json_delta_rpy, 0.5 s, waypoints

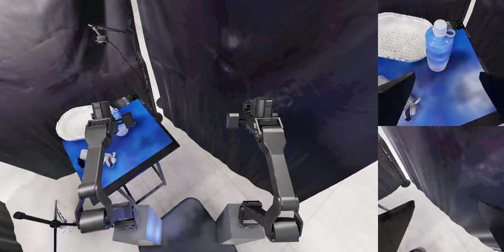R 349 -245 287, 76 1 -64, 0 -100 -2, 85. L 361 320 228, 65 20 -73, 36 -93 7, 86. Camera -128 -12 951, 55 0 -84, -1 -100 -1

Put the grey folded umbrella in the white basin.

{"right": {"position": {"x": 0.0, "y": 0.2, "z": 0.0}, "rotation": {"roll": 0.0, "pitch": 0.0, "yaw": 0.1}}, "left": {"position": {"x": -48.5, "y": 129.9, "z": -116.5}, "rotation": {"roll": -6.7, "pitch": 9.1, "yaw": 44.9}}}
